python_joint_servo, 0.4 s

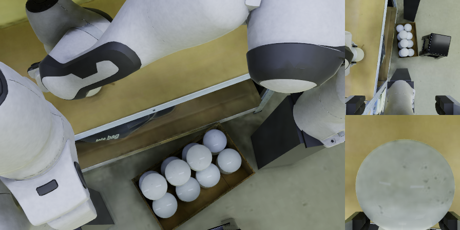R joints 4 37 -22 -104 30 131 83, 273 184 585, -17 1 -99, 9 -100 -3, 76. L joints -2 -75 -3 -158 -1 83 43, 8 211 905, 2 1 -100, -99 -13 -2, 78. Camera -130 93 1409, 28 -10 -95, -34 -94 0
right.servo_j([0.061, 0.643, -0.378, -1.820, 0.519, 2.295, 1.446])
right.gripper.move(0.076)
left.servo_j([-0.042, -1.307, -0.050, -2.759, -0.026, 1.441, 0.749])
left.gripper.move(0.078)

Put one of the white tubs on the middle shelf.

right.servo_j([0.052, 0.675, -0.366, -1.810, 0.535, 2.315, 1.433])
right.gripper.move(0.060)
